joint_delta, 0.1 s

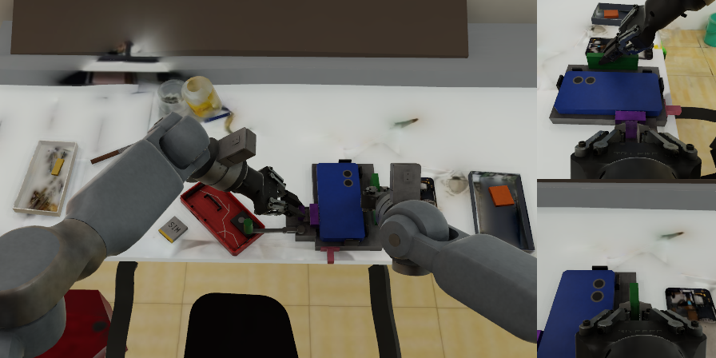R joints 2 52 -57 79 100 -15 42, 689 -193 41, 70 0 -72, 0 -100 0, 12. L joints -12 -77 64 -34 -45 1 60, 633 -44 49, 0 -69 -72, -100 0 0, 16. Camera 113 15 965, 54 0 -84, 1 -100 0

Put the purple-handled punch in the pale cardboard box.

R500500500500500500500488 L499518501495501491508484
